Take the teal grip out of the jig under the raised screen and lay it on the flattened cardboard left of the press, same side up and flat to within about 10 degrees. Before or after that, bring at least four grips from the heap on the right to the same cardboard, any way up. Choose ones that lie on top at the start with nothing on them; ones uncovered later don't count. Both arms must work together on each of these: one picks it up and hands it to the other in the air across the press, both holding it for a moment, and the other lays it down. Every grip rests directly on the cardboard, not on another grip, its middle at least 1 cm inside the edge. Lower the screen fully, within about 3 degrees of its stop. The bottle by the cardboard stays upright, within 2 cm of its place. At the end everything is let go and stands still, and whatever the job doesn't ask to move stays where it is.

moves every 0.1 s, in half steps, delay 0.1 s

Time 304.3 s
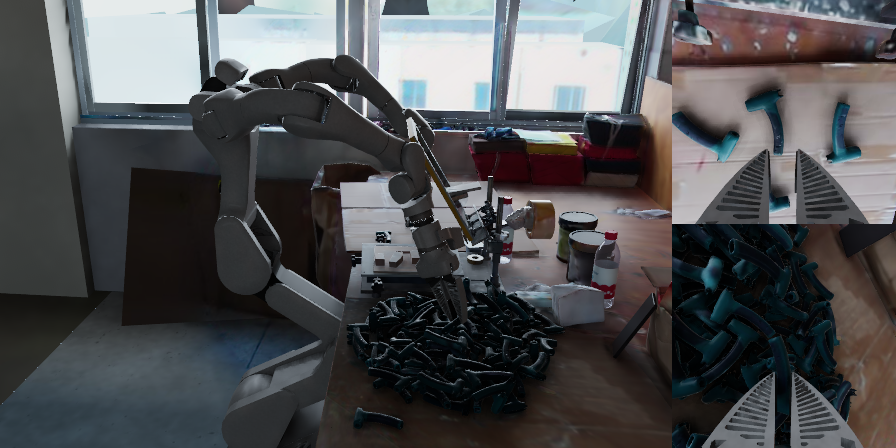C520 R575683590535590474561457433018e483569583 L569695785497598517400497501033e509557786 E500533

R506468499e491494493 L510468499
R500494502 L500496502
hold
hold
hold
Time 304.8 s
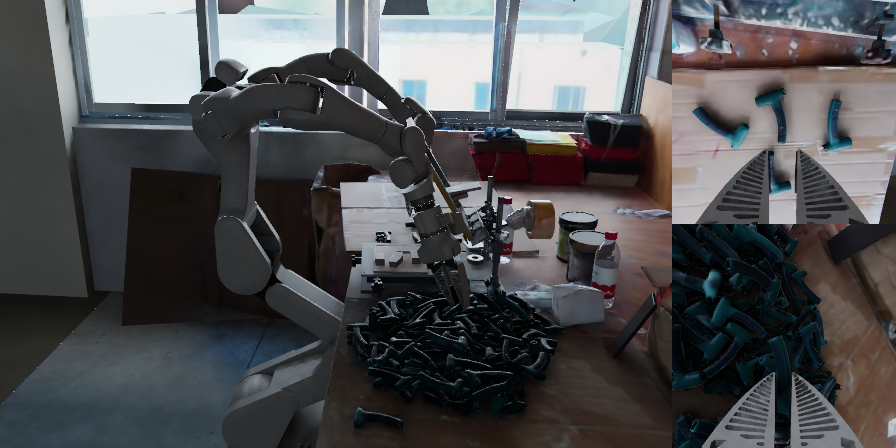C520 R576677590535590474561457433018e482566583 L571688785498599517400498501033e507552788 E500533

hold
hold
hold
R491494527508496499490 L488488477492500501512
R481488556518490496490 L477474452482502500512
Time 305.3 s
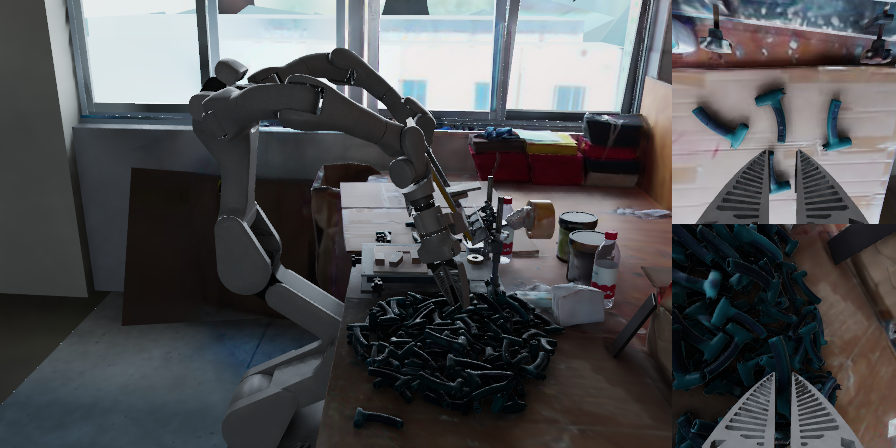C520 R575677591535590475561458433018e481566582 L570688784498599516400498501036e506552789 E500533

R486482558518490496490 L479472450480502498507
R483482556522490496490 L481470446474502499500
R482482564528488495490 L478468438468504499500
R485486552524490496490 L485474451474502499500
R487484552524490496490 L485474451472502499500
